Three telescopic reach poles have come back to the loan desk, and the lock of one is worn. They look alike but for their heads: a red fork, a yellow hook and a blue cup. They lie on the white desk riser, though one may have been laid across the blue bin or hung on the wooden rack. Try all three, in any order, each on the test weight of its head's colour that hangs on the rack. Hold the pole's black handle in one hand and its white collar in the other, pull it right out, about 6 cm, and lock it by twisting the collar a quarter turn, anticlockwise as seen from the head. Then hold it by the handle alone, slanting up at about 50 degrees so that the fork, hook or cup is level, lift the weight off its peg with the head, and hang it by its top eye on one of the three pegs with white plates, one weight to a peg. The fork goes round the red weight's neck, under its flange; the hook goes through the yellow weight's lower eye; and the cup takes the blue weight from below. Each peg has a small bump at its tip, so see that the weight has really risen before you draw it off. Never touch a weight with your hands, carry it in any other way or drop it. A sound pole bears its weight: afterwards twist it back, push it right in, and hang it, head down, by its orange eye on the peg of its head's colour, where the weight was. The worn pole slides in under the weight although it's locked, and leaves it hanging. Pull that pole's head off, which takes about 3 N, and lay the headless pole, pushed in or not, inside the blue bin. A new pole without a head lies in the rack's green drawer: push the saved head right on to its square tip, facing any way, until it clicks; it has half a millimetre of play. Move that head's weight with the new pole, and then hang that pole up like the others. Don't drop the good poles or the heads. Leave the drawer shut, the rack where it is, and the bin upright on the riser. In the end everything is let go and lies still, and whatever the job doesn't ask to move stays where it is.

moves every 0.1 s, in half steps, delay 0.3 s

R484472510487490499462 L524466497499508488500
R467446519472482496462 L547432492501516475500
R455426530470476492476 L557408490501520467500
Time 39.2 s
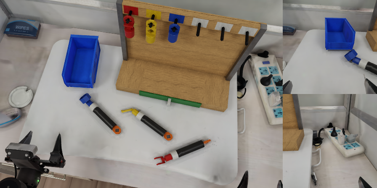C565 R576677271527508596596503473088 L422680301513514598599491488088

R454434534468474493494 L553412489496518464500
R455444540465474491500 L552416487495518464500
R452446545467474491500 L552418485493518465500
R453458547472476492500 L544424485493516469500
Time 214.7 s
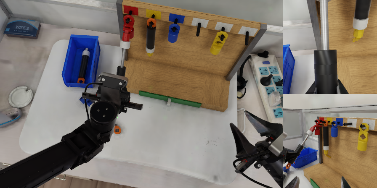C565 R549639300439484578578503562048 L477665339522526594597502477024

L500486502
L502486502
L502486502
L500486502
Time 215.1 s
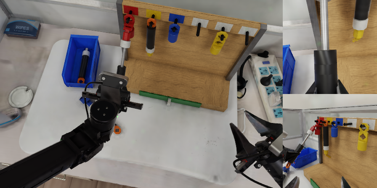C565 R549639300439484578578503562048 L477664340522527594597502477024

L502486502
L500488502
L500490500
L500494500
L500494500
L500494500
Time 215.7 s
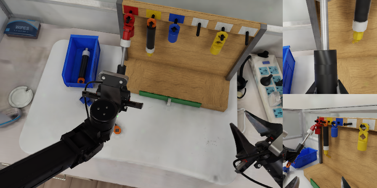C565 R549639300439484578578503562048 L477664340522526594597502477024

L500494500
L500496500
hold
hold
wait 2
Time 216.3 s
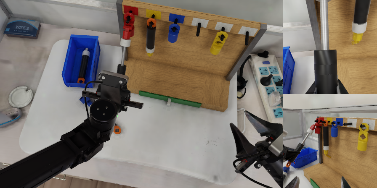C565 R549639300439484578578503562048 L478663340522526594597501477024

L497504497500498502490
L496508491
L496504493
L498502498
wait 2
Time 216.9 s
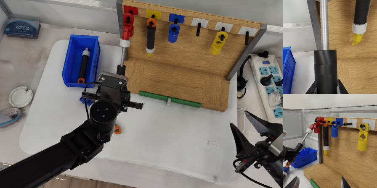C565 R549639300439484578578503562048 L477663339521525594597501478024

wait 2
L497504497
L497502497
L498502488
L496504480500500498490
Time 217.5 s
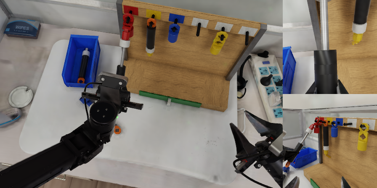C565 R549639300439484578578503562048 L477663339521525594597502478024

L493504475
L494502471
L496504464
L500506459
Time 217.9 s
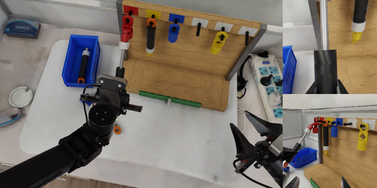C565 R549639300439484578578503562048 L477662337521525594597502478024

L518510461
L533510464
L551512469
L560510475
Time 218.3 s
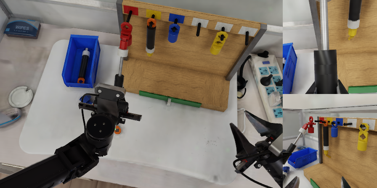C565 R549639300439484578578503562048 L477661330522524595597501477024

L565510480
L566510484
L566510484
L566510484
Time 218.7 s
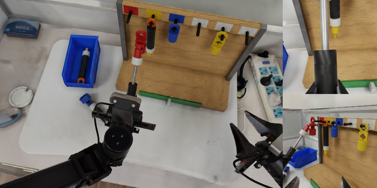C565 R549639300439484578578503562048 L488662324523524594597501477024

L566510484
L564512484
L536512488
L531512491
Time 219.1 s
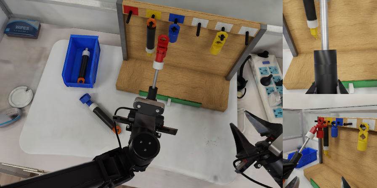C565 R549639300439484578578503562048 L502662321523523595597501476024

L532508495499496504490
L535510493
L530512496
L523512503
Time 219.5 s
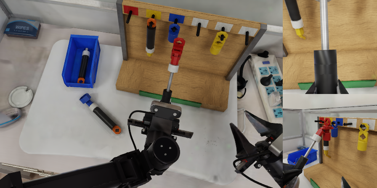C565 R549639300439484578578503562048 L511662319522523595597501477024

L517510505
L511510502
L509510502
L511510504
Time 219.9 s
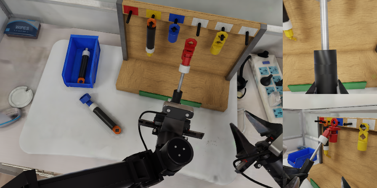C565 R549639300439484578578503562048 L517662319523524594597501476024

L511512506
L509512504
L504510501
L500506500
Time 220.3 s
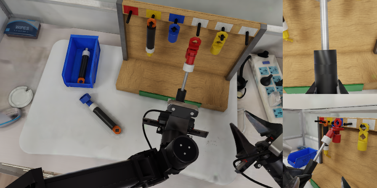C565 R549639300439484578578503562048 L519662320522524595597501477024

L498506500
L498508498
L498510498
L498510498
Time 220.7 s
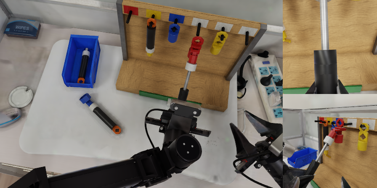C565 R549639300439484578578503562048 L521662320522524595597501477024

L498508498
L498504500
hold
hold
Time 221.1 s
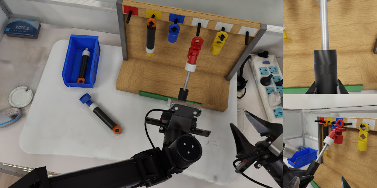C565 R549639300439484578578503562048 L521663320522524595597502477024

L499502506
L501502512500502500490
L501500516
L505496515
L506496509
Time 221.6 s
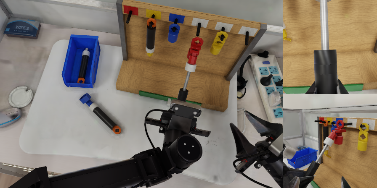C565 R549639300439484578578503562048 L521663321521525595597503478024

L505496505500502500490
L503496503
L503496503
hold
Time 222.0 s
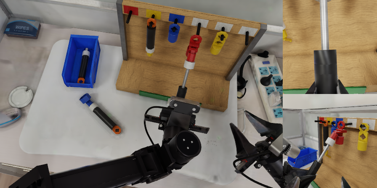C565 R549639300439484578578503562048 L520664323521525595597503478024

hold
L503498503
L503500503
L504500509
L505500515
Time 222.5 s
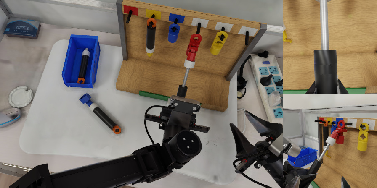C565 R549639300439484578578503562048 L521663323521525595598503478024

L504500520
L504500518
L505500513
L505500513
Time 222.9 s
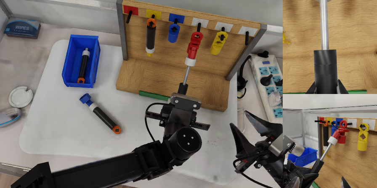C565 R549639300439484578578503562048 L521664325521525594597503478024

L505500515
L504498511
L504498507
L503496505
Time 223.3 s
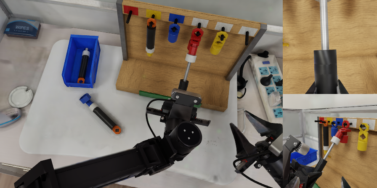C565 R549639300439484578578503562048 L522664328521525594597503477024

L501498504
hold
hold
hold
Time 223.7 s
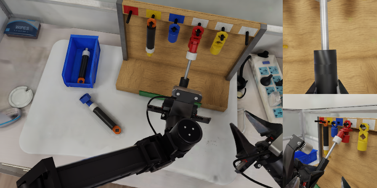C565 R549639300439484578578503562048 L522664330521525594597503477024

L502506500
L502514498
L502514498
L502516498
L499518496
L499516496
L499512494
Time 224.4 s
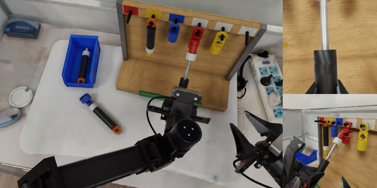C565 R549639300439484578578503562048 L522665330521525594597502477024

L498508490500498500490
L498510492
L499510496498500502490
L498510498
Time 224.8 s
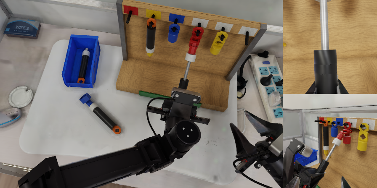C565 R549639300439484578578503562048 L522666329522524595597502477024

L500510498
L500510498
L498510498
L500510498
L500508500
L500504500
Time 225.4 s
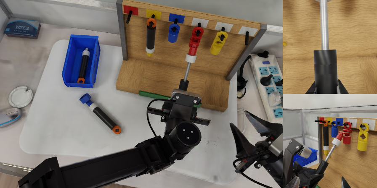C565 R549639300439484578578503562048 L522666329521524595597502478024

hold
hold
hold
L499500494
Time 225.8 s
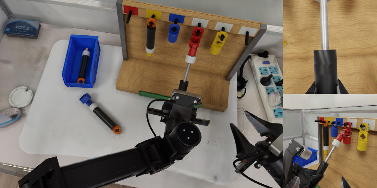C565 R549639300439484578578503562048 L522667329521525595597503478024

L497500486
R500498502 L493498479
R502496502 L492490473
R509494506490502510500 L491488469
R514490509479502519500 L489488468
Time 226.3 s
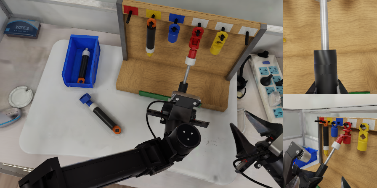C565 R549639300439484578578503562048 L522668328521526594597503477024

R517488515472502524500 L491486465
R520486516473504526500 L491482465
R522488516471506529500 L499468478506502511490
R524486515471506529500 L505456493512506526490
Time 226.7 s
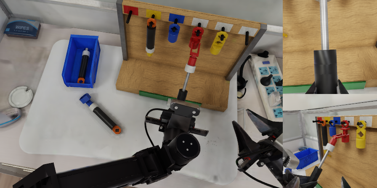C565 R551638301440486579578512561048 L521668321522526594597504476024

R524484515473506528500 L511444506516510536490
R522486516473506528500 L517436511516510537490
R522488516473506528500 L519436512516512537490
R522488518473506528500 L519444512517512539490
